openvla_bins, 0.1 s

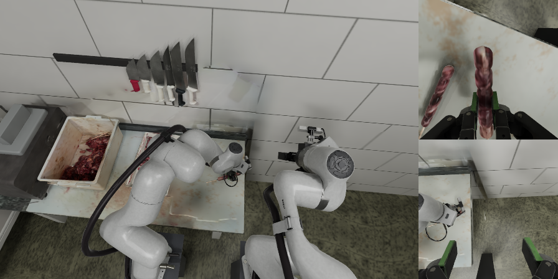R 340 68 902, 3 2 100, 100 9 -4, 91. L 120 222 1375, -2 53 85, 29 81 -50, 21. Camera 1356, 2 -52 -85

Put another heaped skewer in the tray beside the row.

128 128 128 128 128 128 255 118 126 125 129 120 116 0
